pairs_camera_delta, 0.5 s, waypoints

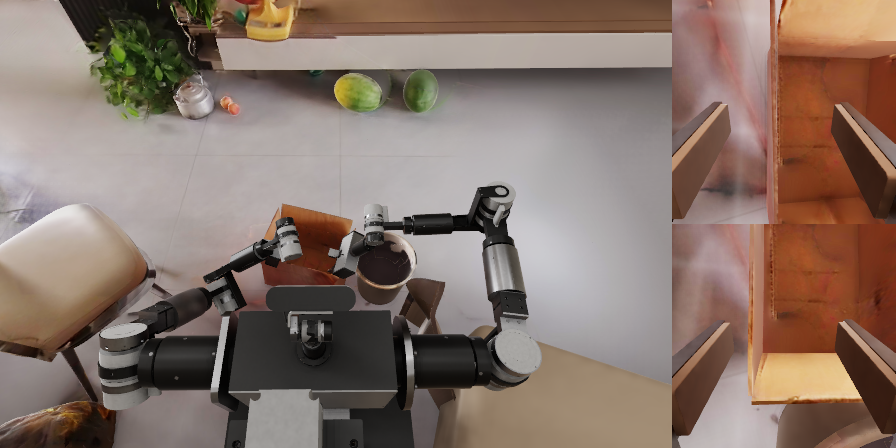R -11 143 1322, -43 33 84, 26 -85 46, 50. L -223 114 1344, -25 39 89, 26 -85 45, 50. Camera 1491, 1 -55 -84

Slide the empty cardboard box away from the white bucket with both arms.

R: position x=-43 y=+11 z=-1 rotation rx=+2.6 ry=-5.3 rz=+3.8 grip=+1 | L: position x=+0 y=+0 z=+0 grip=+1
